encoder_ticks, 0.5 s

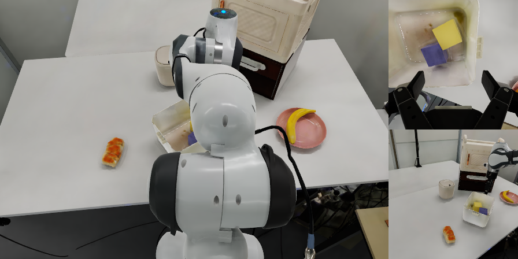R joints -4 -9 -2 -123 2 113 -35, 495 -40 192, -5 4 -100, 49 -87 -6, 89. Camera -123 36 944, 56 -1 -83, -3 -100 -1
2005,1945,2031,652,2070,3332,1650,89

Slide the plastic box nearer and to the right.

2005,1928,2021,614,2085,3360,1581,89
